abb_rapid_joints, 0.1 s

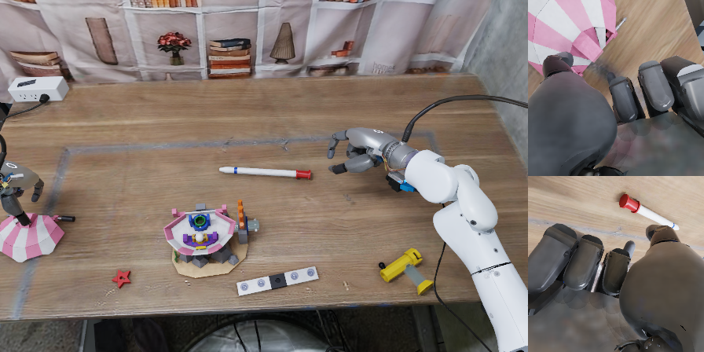R joints -54 -40 -4 -105 -26 -1 37, 574 -206 133, 8 50 -86, -99 16 0, 23, tips -46 -147 232, -45 -179 232, -14 -138 140, 5 -143 133, 21 -150 124. L joints 42 73 21 -87 44 -16 -33, 531 504 74, -16 38 -91, 99 11 -13, 55, tips -72 136 223, -72 202 222, -32 150 130, -10 154 129, 2 168 110. Camera 34 -9 875, 57 -4 -82, -7 -100 0
T_ROB_R: MoveAbsJ [-54.4,-39.6,-3.5,-105.4,-25.7,-1.2,36.7], vmax, fine, tool0;
T_ROB_R: g_MoveTo 23.3;
T_ROB_R: Set_thumb [-46.2,-147.5,232.0];
T_ROB_R: Set_index [-45.2,-178.6,231.9];
T_ROB_R: Set_middle [-14.1,-137.9,139.7];
T_ROB_R: Set_ring [5.0,-143.2,132.9];
T_ROB_R: Set_little [20.5,-149.8,123.6];
T_ROB_L: MoveAbsJ [42.5,72.6,20.9,-86.9,43.7,-15.9,-32.7], vmax, fine, tool0;
T_ROB_L: g_MoveTo 54.9;
T_ROB_L: Set_thumb [-72.1,136.3,223.0];
T_ROB_L: Set_index [-71.6,201.6,222.4];
T_ROB_L: Set_middle [-32.2,149.6,130.1];
T_ROB_L: Set_ring [-9.6,153.8,128.5];
T_ROB_L: Set_little [2.5,167.8,110.4];

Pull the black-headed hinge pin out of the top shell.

T_ROB_R: g_MoveTo 25.2;
T_ROB_R: Set_thumb [-45.9,-148.3,231.7];
T_ROB_R: Set_index [-45.0,-178.2,231.8];
T_ROB_R: Set_ring [5.0,-143.1,133.0];
T_ROB_L: MoveAbsJ [54.0,72.9,12.2,-92.2,40.5,-5.1,-30.5], vmax, fine, tool0;
T_ROB_L: g_MoveTo 57.4;
T_ROB_L: Set_thumb [-71.8,136.9,223.0];
T_ROB_L: Set_index [-71.4,201.2,222.4];
T_ROB_L: Set_middle [-32.2,149.7,130.0];
